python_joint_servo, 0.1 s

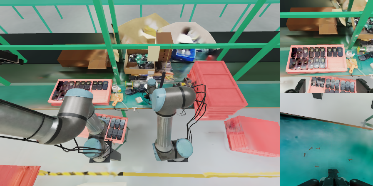R joints 96 -60 115 -144 -90 -3, 517 -119 13, 0 0 -100, -17 99 0, 2. L joints -1 -85 -28 -156 60 -90, 270 525 785, 49 0 -87, -1 -100 -1, 88. Camera -101 -16 1126, 53 0 -85, -1 -100 -1
right.servo_j([1.684, -1.055, 2.008, -2.521, -1.572, -0.059])
right.gripper.move(0.002)
left.servo_j([-0.012, -1.488, -0.480, -2.730, 1.053, -1.576])
left.gripper.move(0.088)

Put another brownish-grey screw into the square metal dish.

right.servo_j([1.687, -1.065, 2.002, -2.505, -1.572, -0.053])
right.gripper.move(0.000)
